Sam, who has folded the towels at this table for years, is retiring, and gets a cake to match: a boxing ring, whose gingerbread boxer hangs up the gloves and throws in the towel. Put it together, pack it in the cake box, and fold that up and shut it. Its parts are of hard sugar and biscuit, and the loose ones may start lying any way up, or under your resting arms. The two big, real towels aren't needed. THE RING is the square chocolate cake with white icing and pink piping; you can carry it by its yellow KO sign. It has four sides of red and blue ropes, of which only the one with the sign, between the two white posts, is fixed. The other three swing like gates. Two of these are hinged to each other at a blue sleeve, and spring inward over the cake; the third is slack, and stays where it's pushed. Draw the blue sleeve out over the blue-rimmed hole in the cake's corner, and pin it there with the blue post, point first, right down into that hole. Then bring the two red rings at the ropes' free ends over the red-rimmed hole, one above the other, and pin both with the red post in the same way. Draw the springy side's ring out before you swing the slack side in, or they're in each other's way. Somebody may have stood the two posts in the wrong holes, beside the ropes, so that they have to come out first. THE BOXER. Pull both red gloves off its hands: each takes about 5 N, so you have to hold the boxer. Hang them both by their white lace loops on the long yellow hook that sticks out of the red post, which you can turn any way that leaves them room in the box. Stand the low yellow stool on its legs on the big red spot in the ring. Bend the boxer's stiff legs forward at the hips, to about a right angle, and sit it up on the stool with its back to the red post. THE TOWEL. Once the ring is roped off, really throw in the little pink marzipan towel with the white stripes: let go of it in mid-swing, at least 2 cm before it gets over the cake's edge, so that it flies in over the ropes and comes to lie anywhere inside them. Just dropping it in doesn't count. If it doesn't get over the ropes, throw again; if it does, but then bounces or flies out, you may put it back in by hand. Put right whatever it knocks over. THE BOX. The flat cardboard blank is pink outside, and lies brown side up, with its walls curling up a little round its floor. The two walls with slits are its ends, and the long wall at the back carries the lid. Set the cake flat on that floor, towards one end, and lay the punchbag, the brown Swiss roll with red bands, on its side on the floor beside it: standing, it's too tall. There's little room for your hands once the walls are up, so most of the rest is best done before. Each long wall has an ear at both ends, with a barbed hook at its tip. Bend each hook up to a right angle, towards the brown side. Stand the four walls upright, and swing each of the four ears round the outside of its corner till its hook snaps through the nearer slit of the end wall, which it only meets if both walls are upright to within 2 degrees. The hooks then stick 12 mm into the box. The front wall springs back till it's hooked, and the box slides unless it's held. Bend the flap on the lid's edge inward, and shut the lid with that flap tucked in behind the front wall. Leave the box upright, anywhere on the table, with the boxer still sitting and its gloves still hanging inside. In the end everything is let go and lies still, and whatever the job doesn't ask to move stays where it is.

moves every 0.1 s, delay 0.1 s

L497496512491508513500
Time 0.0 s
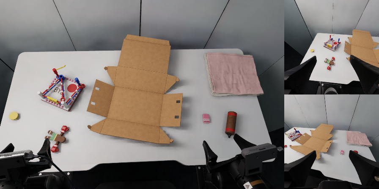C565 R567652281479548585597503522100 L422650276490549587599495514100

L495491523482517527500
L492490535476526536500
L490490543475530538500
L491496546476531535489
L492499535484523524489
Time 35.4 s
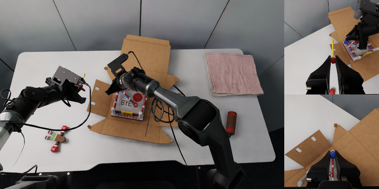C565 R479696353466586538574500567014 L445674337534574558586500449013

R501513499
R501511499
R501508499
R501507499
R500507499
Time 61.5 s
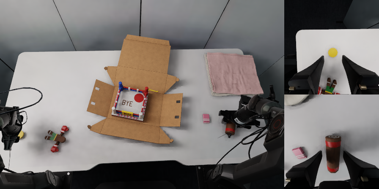C565 R609713311499600500595500470064 L378702297466594500494498600054

hold
hold
hold
hold
R500500500500500500461 L498509500
R500500500500500500461 L496518500
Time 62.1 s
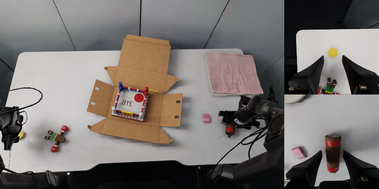C565 R609713311500600500595500470050 L378702297465594499494499600054

R500500500500500500475 L495525501
R500500500500500500486 L495527502
R500500500501500500486 L495525502
R500500500501500500486 L495524501
R498485502 L497517500
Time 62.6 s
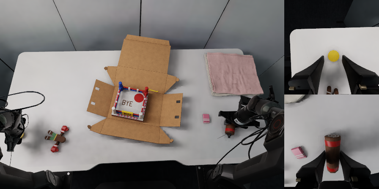C565 R609714311500600500595500470040 L376711297464593499495499600054

R496470505502500499490 L498510500
R497472505 L499506499
R490472514504499499490 L500505499
R484472523506498498490 L500505499
R478469530508497497490 L501505499
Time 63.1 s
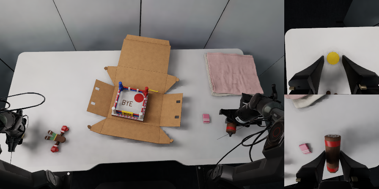C565 R606706313501600502596500471040 L375713297465593500495498600054

R473470530509497498490 L501504500
R469473528508497499490 L500502500
R467475527507497500490
R476480520505498500490
R475482518505498501490
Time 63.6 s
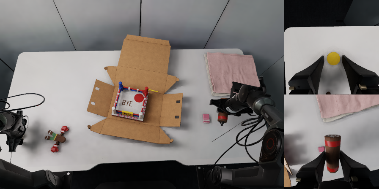C565 R594698322502599511597500477040 L375714297465594500495498600054

R469482518504498501490
R462480521505497502490
R471483517504498501490
R470485515504498502490
R465486514503498502490
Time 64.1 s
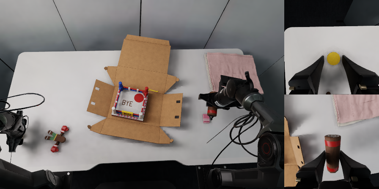C565 R582694327501599513598502480040 L375714297465594500495498600054

R459485515503498503490
R469488512502498502490
R468492509500499502490
R463494507499498502490
R456494507499498503490
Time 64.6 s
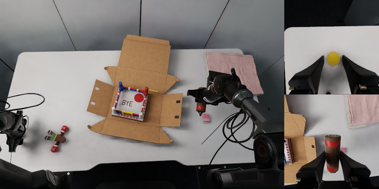C565 R568692330498599515599504484040 L375714297465594500495498600054

R467494506
R467497505499500502490
R462499503497500502490
R455500502497500502490
R466499502
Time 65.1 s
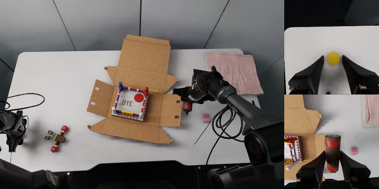C565 R553693331496599512599505486040 L375714297465594500495498600054

R467501500497500501490
R464504498496500500490
R457506497495500500490
R467504497496501500490
R470508496496501500490
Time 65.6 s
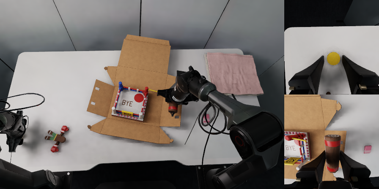C565 R539696330497600507599504487040 L375714297465594500495498600054

R469513493495502499490
R470513493495502499490
R474516496496502499490
R481516500
R485515503
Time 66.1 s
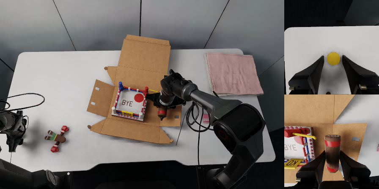C565 R530704327500600500599500485040 L375714297465594500495498600054

R488508504
R489506506
R489505507
R490505507
R490504506
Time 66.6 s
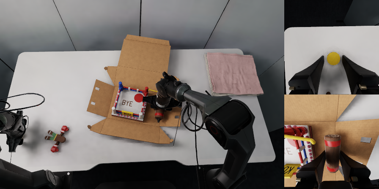C565 R528709327501600499599499484040 L375714297465594500495498600054

R491502506
R492502506
R491502506
R491502506
R492500506
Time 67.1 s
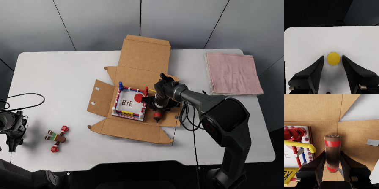C565 R527712327501600499599499484040 L375714297465594500495498600054

R493498505
R494497505
R494497504
R494497504
R494497504
R495497503
R496497502
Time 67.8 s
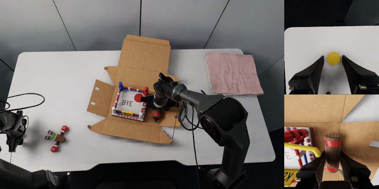C565 R526712328500600500599500484040 L375714297465594500495498600054

R498498501
hold
hold
hold
R500500500499500500514 L500500500500500500469
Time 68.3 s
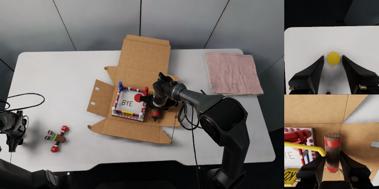C565 R525712329499600501599501484040 L375714297465594500495498600054

R500500500499500500512 L500500500500500500469
R501500500499500500508 L500500500500500500482
R502501498 L500500500500500500487
R502502498 L500500500500500500487
R502501498 L500500500500500500487
R502501498
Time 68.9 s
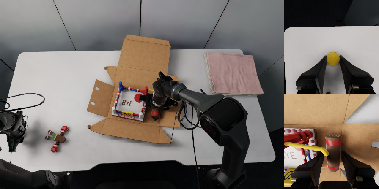C565 R525712329499600501599501484051 L375714297465594500495498600037

hold
R501485499
R502470499
R514460503503498501500 L503485503500502500490
R526457507506496503500 L505470506501504500490
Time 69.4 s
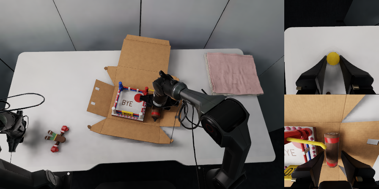C565 R526706328499600499599500485051 L375713297466594500495498600037

R545467508507495502500 L518461520502516501490
R559477504507494501500 L531460533503527502490
R566488498506494500500 L545466541503537502490
R567494497506494499500 L551471543502540502490
R566500493505495498500 L557475540501541502490
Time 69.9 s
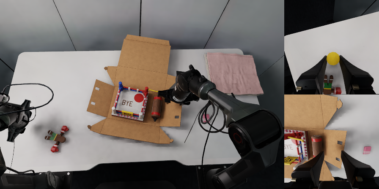C565 R548696329497600506600504491051 L388699310467593516531495595037

R565505489503495497500 L561477537501542501490
R562511484501496497500 L564479533500542501490
R560515480499497497500 L566481531500542501490
R556521474497498498505 L569483527500541501490
R553525469495499498505 L570485523500541501490
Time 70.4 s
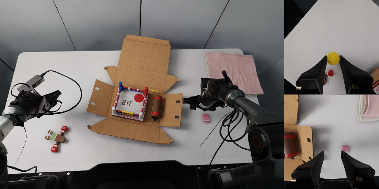C565 R573702322499600503600501494053 L413692325481593531579496561037

R535517479497499498500 L572487520500541501490
R517508490 L573489517499542502490
R506502499 L574494512498541502490
R503501500 L574496509498541502490
R502501499 L575499506498541502490
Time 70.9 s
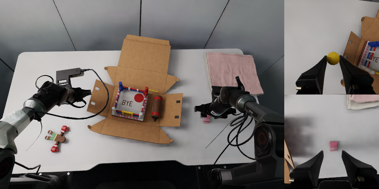C565 R582705317500600499600500494055 L443688333500593537600498506037

R502501499 L575500505498541502490
R502501499 L575502503499541502490
L575504502499541501490
L575506500500540500490
L575508499501540500490
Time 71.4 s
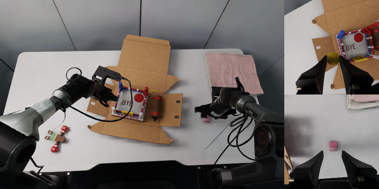C565 R582706317500600500600500495055 L473690336518594530587500450037

L574513497501539500490
L572518496501539500490
L548514495500526500490
L524507495500513500490
L508500496499504499490
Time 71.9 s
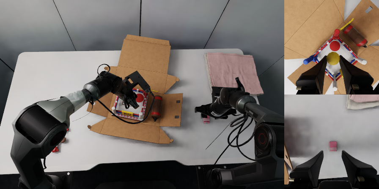C565 R582706317500600500600500495055 L496697336529594520557500418037

L503497499
L502497499
L502498499
hold
hold
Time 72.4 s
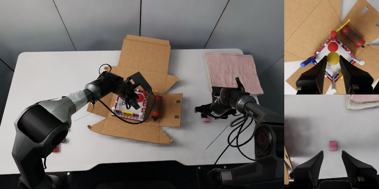C565 R582706317500600500600500495055 L497696336530594519556499417037

R501509501 L505508502
R502515501500499500500 L509516504
R502517500 L510518505
R501518499 L510516506
R500517499 L511513506
R500515499 L511510506503500499490
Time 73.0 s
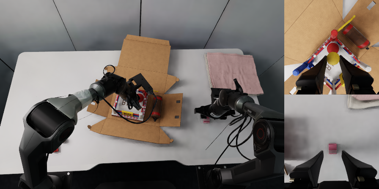C565 R583711318500600502600500495055 L499703337529594518556498417037

R500513499 L510509505
R501511498 L508507504
R500510498 L507506505
R500510498 L507506505
R500510498 L508506505
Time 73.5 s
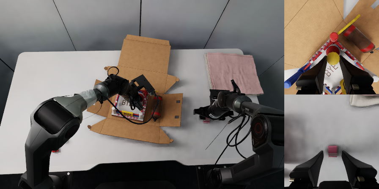C565 R583714318500600502600500496055 L501706338529594518556499417037

R500510498 L507505504
R500508498 L505503503
R500506498 L504501503
R500504497 L503500503
R500504497 L503499503
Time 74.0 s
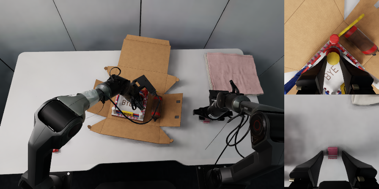C565 R583715318500600502600500496055 L502708339529594519556499417037

R500504497 L503499502
R499503498 L503500502
R500502499 L503500502
hold
hold
hold
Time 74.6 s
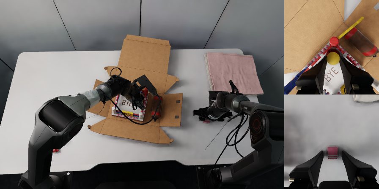C565 R583716317500600501600500496055 L503708339529593520556500417037

hold
R500499500 L500500500500500500514
R500498500 L500500500500500500507
R500498500500500500465 L495485497
R500499500500500500465 L490470493
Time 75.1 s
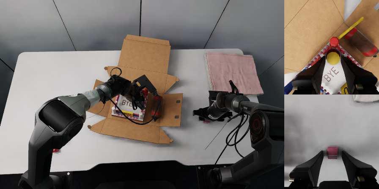C565 R583716317500600501600500496042 L503707340529593520556500417044

R500499500500500500479 L477459492498494499500
R500498500499500500494 L465456491497488499500
R500498500500500500494 L447465490494478498500
R500499500500500500494 L435473490492471498500
R498482501501499500504 L428482488490466497500
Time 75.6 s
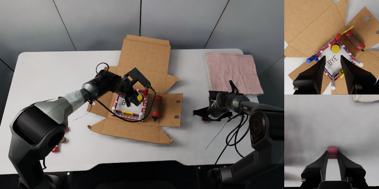C565 R583716317500600501600500496027 L491691337529593524571496430044

R497464501502499500500 L426487487489464497500
R488447500509496500500 L426492485489463497505
R480437501515493500500 L426495483489462497505
R473434495519491501500 L427500480489462497505
R470435487520491501500 L427503477489461497500
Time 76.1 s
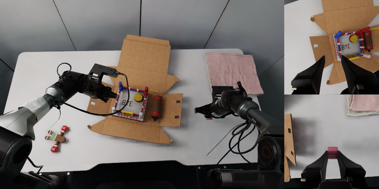C565 R579696318501599516600499502027 L462686333521594526596485476049

R478459487513494501500 L428507474489461497500
R488481492506498501500 L430509472488460497500
R496495497 L432512468487460497506
R498499498 L434515465487459497506
R498499499 L437518460486458497506
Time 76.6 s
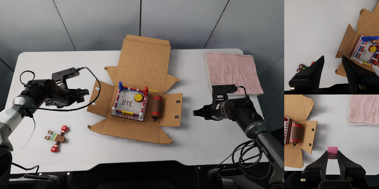C565 R574686314499597526600499507027 L434689324511597522592481534055

R498499499 L440520457485457496500
L444523453484457495500
L448524450483457495500
L457529445481457494505
L464533440478457492505
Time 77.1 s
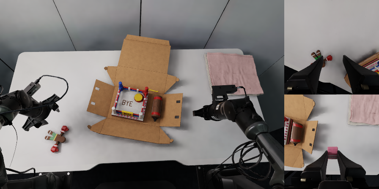C565 R573686314498596526600500507027 L410697309507599511553487584061

L480525454483471493500
L493514471489485495500
L501506484494496497500
L504504488496499498500
L504503488496499498500
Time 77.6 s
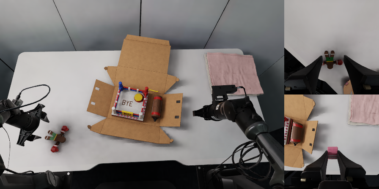C565 R573686314498597526600500507027 L404703301510600502530495595063

L504503488496499498500
L503502490497500498500
L502501493
L501501497
hold
